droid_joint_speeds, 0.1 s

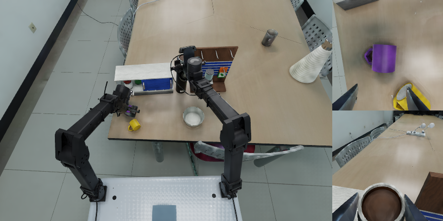R joints 19 115 98 6 10 1, 596 -127 271, 96 17 -21, 17 -99 0, 57. L joints -19 104 81 -46 -8 -2, 401 191 88, 37 0 -93, -24 -96 -10, 63. Camera -88 -31 921, 50 0 -87, -3 -100 -2

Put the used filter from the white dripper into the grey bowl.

[-0.01, -0.02, -0.03, 0.02, -0.03, -0.02, 0.44, 0.01, 0.26, -0.19, 0.43, 0.00, 0.04, 0.27]
